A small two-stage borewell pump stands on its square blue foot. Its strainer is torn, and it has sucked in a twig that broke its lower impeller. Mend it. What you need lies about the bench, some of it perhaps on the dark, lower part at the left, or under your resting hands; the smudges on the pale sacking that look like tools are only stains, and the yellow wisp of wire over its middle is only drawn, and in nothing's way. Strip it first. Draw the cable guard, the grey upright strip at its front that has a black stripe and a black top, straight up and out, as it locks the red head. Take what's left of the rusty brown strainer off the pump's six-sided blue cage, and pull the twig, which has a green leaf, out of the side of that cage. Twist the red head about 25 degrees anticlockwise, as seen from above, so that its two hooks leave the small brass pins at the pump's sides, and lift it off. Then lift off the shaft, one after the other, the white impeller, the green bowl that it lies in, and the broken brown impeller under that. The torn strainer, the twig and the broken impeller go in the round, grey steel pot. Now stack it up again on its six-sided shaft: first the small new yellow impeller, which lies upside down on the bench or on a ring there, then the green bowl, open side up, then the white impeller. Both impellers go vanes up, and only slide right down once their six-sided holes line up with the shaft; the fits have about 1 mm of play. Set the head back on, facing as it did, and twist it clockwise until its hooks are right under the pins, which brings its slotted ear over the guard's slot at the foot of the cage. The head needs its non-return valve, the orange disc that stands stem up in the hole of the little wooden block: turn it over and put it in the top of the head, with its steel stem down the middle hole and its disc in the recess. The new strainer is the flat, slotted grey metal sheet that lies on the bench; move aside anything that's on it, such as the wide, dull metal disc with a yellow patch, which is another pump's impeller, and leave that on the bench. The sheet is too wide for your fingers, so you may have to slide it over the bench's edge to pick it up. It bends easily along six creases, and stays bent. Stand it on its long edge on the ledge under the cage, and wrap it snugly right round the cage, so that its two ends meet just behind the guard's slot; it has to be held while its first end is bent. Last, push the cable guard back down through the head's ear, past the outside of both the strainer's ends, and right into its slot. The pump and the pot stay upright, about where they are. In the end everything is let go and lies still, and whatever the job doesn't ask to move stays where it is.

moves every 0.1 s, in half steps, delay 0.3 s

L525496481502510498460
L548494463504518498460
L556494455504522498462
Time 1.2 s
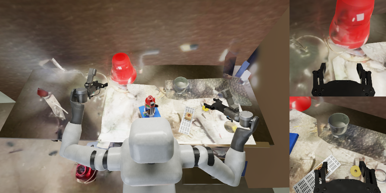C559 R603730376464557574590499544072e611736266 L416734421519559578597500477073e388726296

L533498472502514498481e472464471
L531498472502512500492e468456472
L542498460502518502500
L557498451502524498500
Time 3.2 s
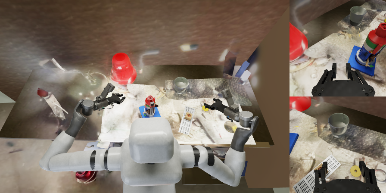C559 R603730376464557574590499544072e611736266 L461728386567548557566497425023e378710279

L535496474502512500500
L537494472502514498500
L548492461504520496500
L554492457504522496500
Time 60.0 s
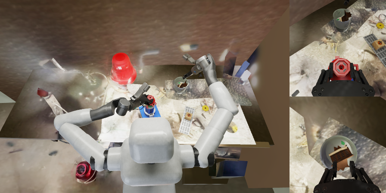C559 R574742437481593532585499553029e602683340 L507725381558558557569501428036e391693322

L500496502
L500496502
L500496502
L500496502
L500496502
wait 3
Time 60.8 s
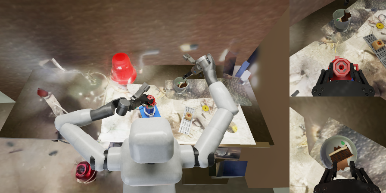C559 R574742437481593532585499553029e602683340 L507725381558558557569501428036e391694322

hold
L500478500
L498456500
L498416504
L498394504
L470420504504504500490
L442462503504506500490
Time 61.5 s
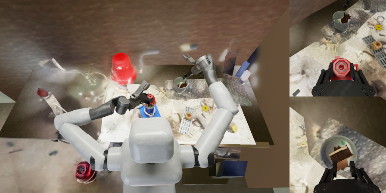C559 R574742437481593532585499553029e602683340 L507719381558559556570499428036e390692322

L426488504502504500490e454514434
L428498500500506500490e458518432
L428508498500506500490
L424510500500504500490
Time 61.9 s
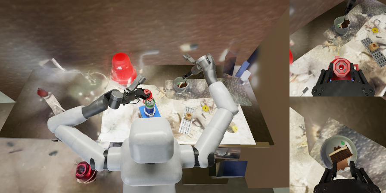C559 R574742437481593532585499553029e602683340 L501707381560558555567500426036e387687318

L454508499
L460520500498502500490
L452536497500508500490
L436546499498506500490
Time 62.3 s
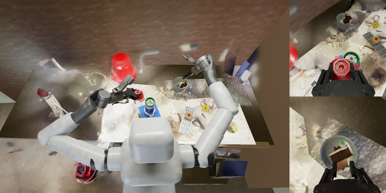C559 R574742437481593532585499553029e602683340 L486707381563557552563501423036e379690302

L446556499496506500490
L456564500498506500490
L460570496498506500490
L474544497
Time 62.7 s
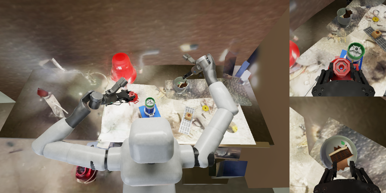C559 R574742437481593532585499553029e602683340 L476714380566557549559501419036e376690292

L476544497496502500490
L472554498498506500490
L462570496496506500490
L476544497
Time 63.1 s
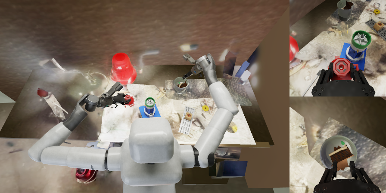C559 R574742437481593532585499553029e602683340 L470724380568557547556501417036e375690285

L476546497498502500490
L472556498500506500490
L462570496496506500490
L476544497
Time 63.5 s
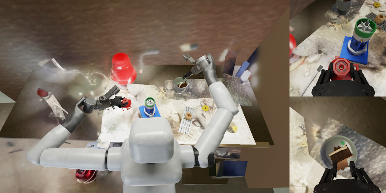C559 R574742437481593532585499553029e602683340 L465733380569558544553500415036e375690283

L476544499498502500490
L472554498500506500490
L468562496498506500490
L480544497
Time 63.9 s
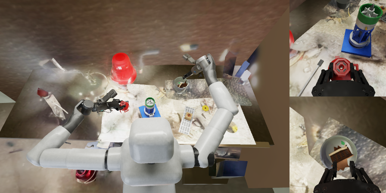C559 R574742437481593532585499553029e602683340 L459744380571557541550501413036e375691282

L488538497
L492536496498502500490
L494534496
L496526498
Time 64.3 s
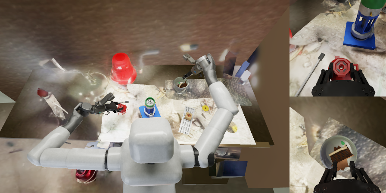C559 R574742437481593532585499553029e602683340 L454753380572557539547501412036e375692282

L498522498
L500520500
L502518498
L502518498
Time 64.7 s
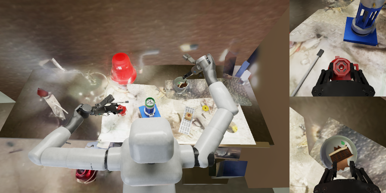C559 R574742437481593532585499553029e602683340 L452759379573557538546501411036e375693284

L500518498
L500514500
L500508500500502500515
L502504498500502500515
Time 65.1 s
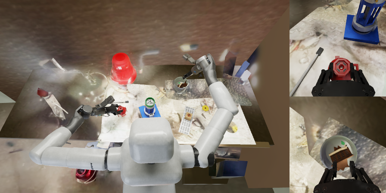C559 R574742437481593532585499553029e602683340 L452762379573557538546501411036e375693284

L502504498498502500513
L502504498
L500504498
hold
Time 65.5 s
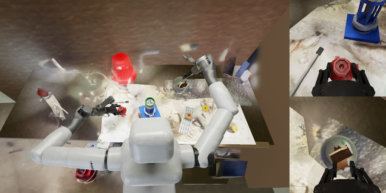C559 R574742437481593532585499553029e602683340 L452763380573557538546501411048e375694285

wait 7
L500482500
L498462498
L502434494500500504500
L507422488498502508500
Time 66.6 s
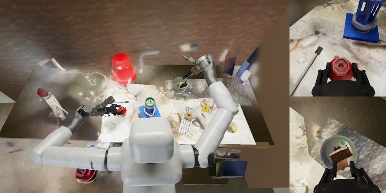C559 R574742437481593532585499553029e602683340 L452763379573557537545500411050e375694285

L536430494499504510500
L556450503499504512500
L570458504497506512500
L546470503498506506500
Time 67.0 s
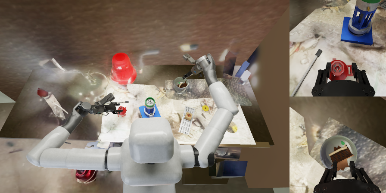C559 R574742437481593532585499553029e602683340 L453752377570562535545500411050e375691283

L546468503500506506480
L554470503497504510481
L570458502497506510488
L544472502498504506500
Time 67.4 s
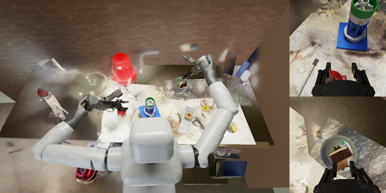C559 R574742437481593532585499553029e602683340 L463746378567567532542501409050e375692288

L544470504500504506500
L554468503497504512500
L568458504497508512500
L542472504500504506500
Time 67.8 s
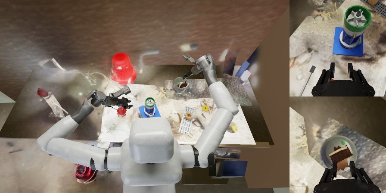C559 R574742437481593532585499553029e602683340 L473740378562573527540500408032e379694300

L542472504500504506500
L554470501495504510500
L564462505497506510500
L542472506500504506500
